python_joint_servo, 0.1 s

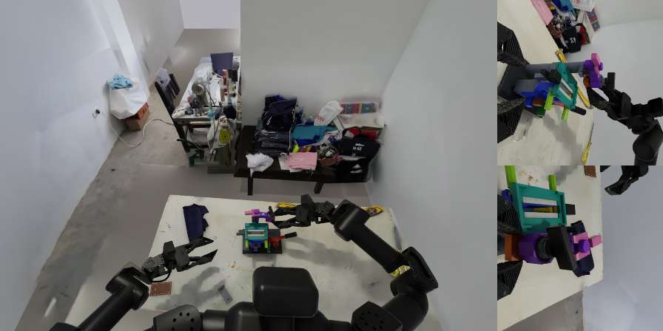R joints -58 -53 59 -108 -50 29 43, 460 -12 172, 8 86 -50, 100 -8 1, 30. L joints -92 117 -125 -130 54 -16 -34, 316 233 173, 51 -82 -27, -85 -53 0, 39. Camera -62 75 1182, 63 3 -77, 7 -100 1
right.servo_j([-1.017, -0.920, 1.036, -1.889, -0.876, 0.503, 0.748])
right.gripper.move(0.030)
left.servo_j([-1.599, 2.037, -2.174, -2.269, 0.949, -0.281, -0.600])
left.gripper.move(0.039)

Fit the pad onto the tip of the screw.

right.servo_j([-1.018, -0.920, 1.037, -1.889, -0.877, 0.502, 0.748])
right.gripper.move(0.040)
left.servo_j([-1.608, 1.937, -2.201, -2.139, 0.882, -0.365, -0.744])
left.gripper.move(0.046)
